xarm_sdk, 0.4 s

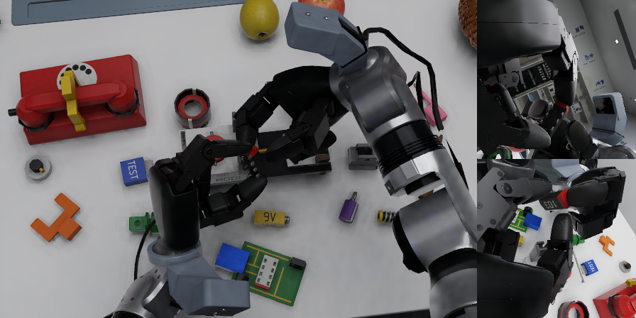R 278 -12 170, -81 58 1, 48 68 -56, 28, tips 4 66 127, 3 101 123, -41 42 60. L 264 -1 172, 45 -89 3, -52 -29 -80, 35, tips 4 -63 119, 0 -111 126, -40 -49 61. Camera 54 30 776, 34 -3 -94, -8 -100 0
right.set_servo_cartesian([278.0, -11.5, 169.8, -89.5, -56.2, 53.8])
right.set_gripper_position(247)
right.move_thumb(4.2, 66.0, 127.3)
right.move_index(2.8, 100.6, 122.5)
right.move_middle(-40.9, 41.8, 59.8)
left.set_servo_cartesian([264.3, -1.2, 171.6, -88.2, -36.4, -154.2])
left.set_gripper_position(311)
left.move_thumb(4.4, -62.7, 119.5)
left.move_index(0.4, -111.1, 126.1)
left.move_middle(-39.6, -48.8, 60.6)

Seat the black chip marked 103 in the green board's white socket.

right.set_servo_cartesian([270.1, -7.2, 168.4, -89.3, -56.1, 53.3])
right.set_gripper_position(301)
right.move_thumb(4.2, 66.1, 127.3)
right.move_index(2.9, 100.5, 122.5)
left.set_servo_cartesian([264.2, -1.1, 171.4, -88.2, -36.4, -154.2])
left.set_gripper_position(177)
left.move_thumb(4.4, -62.6, 119.5)
left.move_index(0.3, -111.3, 126.1)
